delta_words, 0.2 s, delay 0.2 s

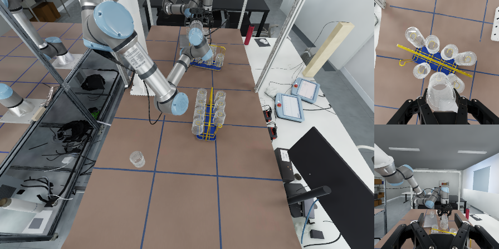R 72 452 1182, 7 4 100, 100 -1 -7, 88. L 177 722 1554, 0 100 0, -100 0 -9, 71. Camera 1004, 1 82 57, 100 -1 0

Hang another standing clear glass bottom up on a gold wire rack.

R right 0 close 1 L right 2 down 36 tipaway 0 close 30
